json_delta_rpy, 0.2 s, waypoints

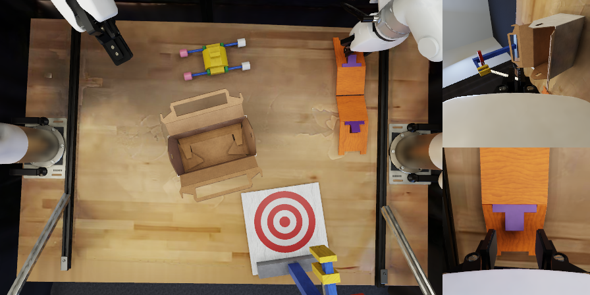R 278 -353 67, 0 0 -100, -6 100 0, 44. L 153 197 359, -75 -44 -50, 54 4 -84, 4. Camera -20 20 860, 3 0 -100, 2 -100 0

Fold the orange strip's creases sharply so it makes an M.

{"right": {"position": {"x": -0.2, "y": -0.1, "z": -0.1}, "grip": 0.95}, "left": {"position": {"x": -0.2, "y": 0.1, "z": 0.0}, "grip": 0.03}}
